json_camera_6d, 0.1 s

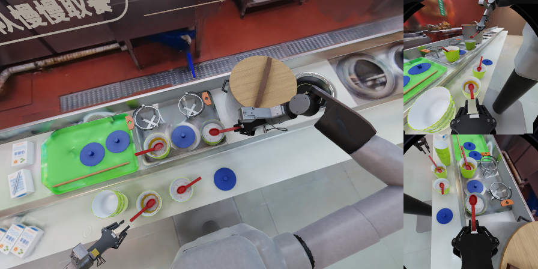R 139 -25 749, -62 24 75, -10 -97 22, 12. L -306 359 746, 58 -44 69, 75 63 -22, 24. Camera 845, 0 -34 -94
{"right": {"position": [0.139, -0.025, 0.749], "rotation": [-0.777, -0.065, -0.626, -0.099, -0.970, 0.223], "gripper": 0.012}, "left": {"position": [-0.306, 0.359, 0.746], "rotation": [0.337, -0.640, -0.691, 0.745, 0.629, -0.219], "gripper": 0.024}}

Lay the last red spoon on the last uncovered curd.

{"right": {"position": [0.129, -0.027, 0.749], "rotation": [-0.811, -0.166, -0.561, 0.010, -0.963, 0.270], "gripper": 0.000}, "left": {"position": [-0.306, 0.358, 0.746], "rotation": [0.338, -0.639, -0.691, 0.746, 0.629, -0.218], "gripper": 0.024}}
